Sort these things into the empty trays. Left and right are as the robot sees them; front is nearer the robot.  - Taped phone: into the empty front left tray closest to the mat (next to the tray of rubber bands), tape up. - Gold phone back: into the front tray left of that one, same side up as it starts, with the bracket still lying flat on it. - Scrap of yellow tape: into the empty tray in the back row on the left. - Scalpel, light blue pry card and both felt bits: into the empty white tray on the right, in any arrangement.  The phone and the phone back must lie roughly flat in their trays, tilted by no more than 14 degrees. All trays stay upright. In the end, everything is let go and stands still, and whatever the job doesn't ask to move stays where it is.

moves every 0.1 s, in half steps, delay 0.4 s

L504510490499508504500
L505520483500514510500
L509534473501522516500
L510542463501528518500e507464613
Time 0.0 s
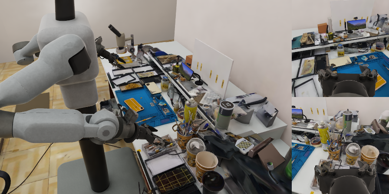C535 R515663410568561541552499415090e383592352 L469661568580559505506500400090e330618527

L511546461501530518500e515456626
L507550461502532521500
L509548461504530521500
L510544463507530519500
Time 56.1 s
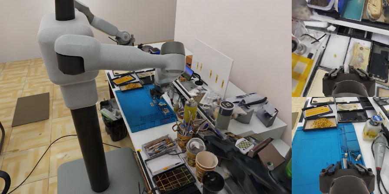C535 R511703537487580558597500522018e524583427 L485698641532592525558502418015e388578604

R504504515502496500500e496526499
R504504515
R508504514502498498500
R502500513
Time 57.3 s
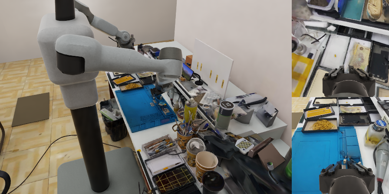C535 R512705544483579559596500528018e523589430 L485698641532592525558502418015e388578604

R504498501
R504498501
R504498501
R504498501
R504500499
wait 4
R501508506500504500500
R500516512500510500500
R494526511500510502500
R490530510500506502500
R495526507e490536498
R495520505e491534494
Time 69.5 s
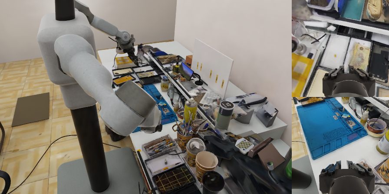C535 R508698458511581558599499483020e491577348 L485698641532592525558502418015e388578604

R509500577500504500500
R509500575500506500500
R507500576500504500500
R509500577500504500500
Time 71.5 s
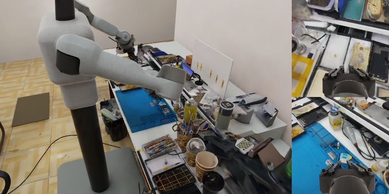C535 R519699529524582551591499458020e521598410 L485698641532592525558502418015e388578604

R501502531500502500500e500496533
R504500523
R506502523500502500500
R506502523
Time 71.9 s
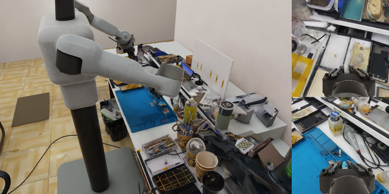C535 R520700537525582551590500456020e521600418 L485698641532592525558502418015e388578604

R502502521500502500500
R501502516
R502502514500502502500
R502502514
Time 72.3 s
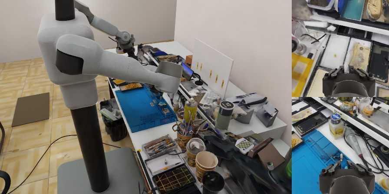C535 R521700542526582551589499455020e521600423 L485698641532592525558502418015e388578604

R501500516
R500500514
R501500508
hold
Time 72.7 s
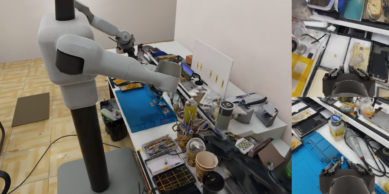C535 R522701544527582550589499454020e520601426 L485698641532592525558502418015e388578604

hold
hold
R501508506500502500500
R504516513
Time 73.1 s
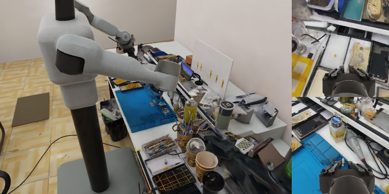C535 R522701546527582550589499454020e520601427 L485698641532592525558502418015e388578604

R504524513
R504530511
R501528504
R500522500
R500512500500500500486
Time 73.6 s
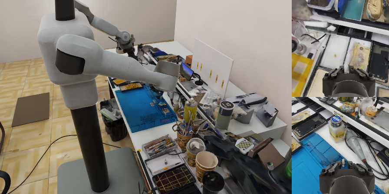C535 R522704548527582550588500453020e519603429 L485698641532592525558502418015e388578604

R500504500500500500486e496512497
R500500502500500500492e497510495
hold
hold
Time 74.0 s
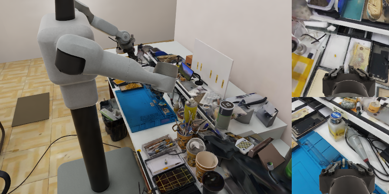C535 R522708548527582550588500453015e518605431 L485698641532592525558502418015e388578604

hold
R502484500
R502470500
R502458500
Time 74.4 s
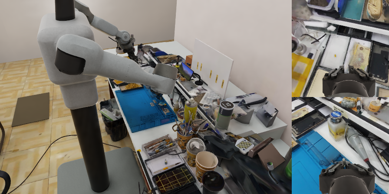C535 R522708548527583550588499453007e518605430 L485698641532592525558502418015e388578604

R504456501
R504472501
R504488499
R503498496
R503498496
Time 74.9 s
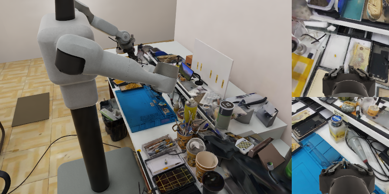C535 R522702548526583550588500453007e519604429 L485698641532592525558502418015e388578604

hold
hold
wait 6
R501498484
R502496466
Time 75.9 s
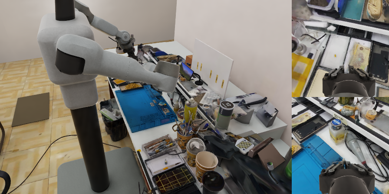C535 R522700548527582550588500453007e519602427 L485698641532592525558502418015e388578604

R504492444
R504490432
R502492427
R501492425
R497494426
R493496426
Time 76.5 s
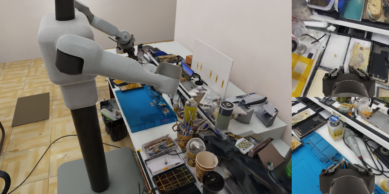C535 R522699539526583550589500453007e520600420 L485698641532592525558502418015e388578604

R491498425
R489498425
R488498427
R486498427
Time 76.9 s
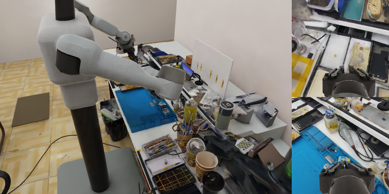C535 R521698525527582550589500453007e521598406 L485698641532592525558502418015e388578604

R486498427
R486498427
R488498427
R488498427
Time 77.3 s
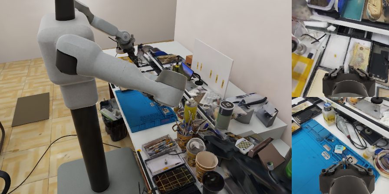C535 R518697510527582550589499453007e519595393 L485698641532592525558502418015e388578604

R486498427
R487498425
R487498425
R489498425
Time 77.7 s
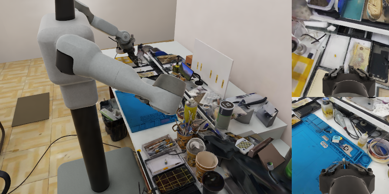C535 R515697496527582550589499454007e514592380 L485698641532592525558502418015e388578604

R486498427
R486500427
R486500427
R489498425
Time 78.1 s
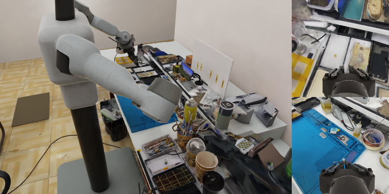C535 R511697482526582550589500454007e508588367 L485698641532592525558502418015e388578604

R489498425
R491498423
R495498422
R503498423
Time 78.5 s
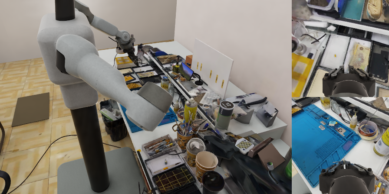C535 R508696468526582550589500454007e498583355 L485698641532592525558502418015e388578604

R513500423
R519502424
R532504422
R539504426
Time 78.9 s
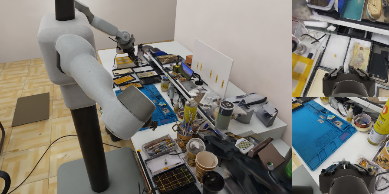C535 R506696453526583550589500454007e485578344 L485698641532592525558502418015e388578604

R548504431
R556502437
R559504439
R559504439
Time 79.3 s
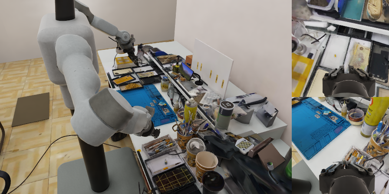C535 R509696440525583550589501454007e472575337 L485698641532592525558502418015e388578604

R559504441
R556504445
R539502464
R526514470
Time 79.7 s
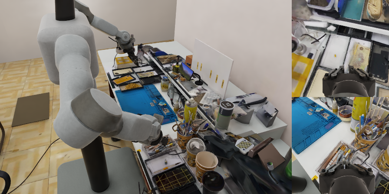C535 R519697428526583550589501454007e466573334 L485698641532592525558502418015e388578604

R517522474
R511530469
R503524480
R500522490
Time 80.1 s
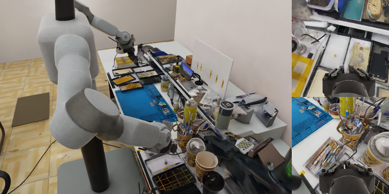C535 R527698421527582550588500453007e465573334 L485698641532592525558502418015e388578604

R498522498
R498522498
R498518498
R498516498
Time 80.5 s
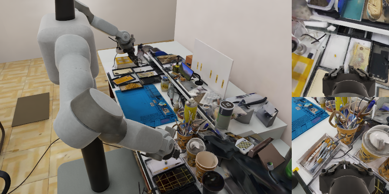C535 R528702417527582550588499453007e467574335 L485698641532592525558502418015e388578604

R498516498
R498518498
R498514498
R498508500500500500513
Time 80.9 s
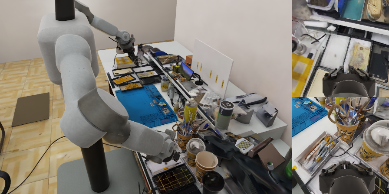C535 R528705416527582550588499453007e470574336 L485698641532592525558502418015e388578604

R498504500500500500513
R498504500500500500510
hold
hold
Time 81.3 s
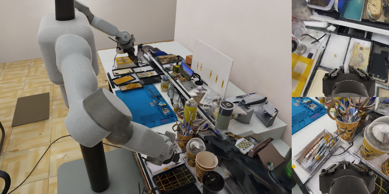C535 R528707416527582550588499453010e472575337 L485698641532592525558502418015e388578604

hold
hold
hold
hold
